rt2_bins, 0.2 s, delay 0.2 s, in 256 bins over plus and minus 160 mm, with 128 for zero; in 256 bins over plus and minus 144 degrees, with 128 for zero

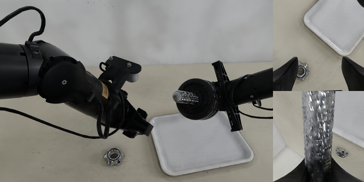R 342 -172 146, 30 70 -64, -83 -13 -54, 21. L 271 6 167, 34 -38 -86, -64 -76 9, 66. Camera 7 -10 487, 75 0 -66, -2 -100 -2

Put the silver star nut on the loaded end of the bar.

0 128 128 128 128 128 128 255 131 135 104 132 132 130 89
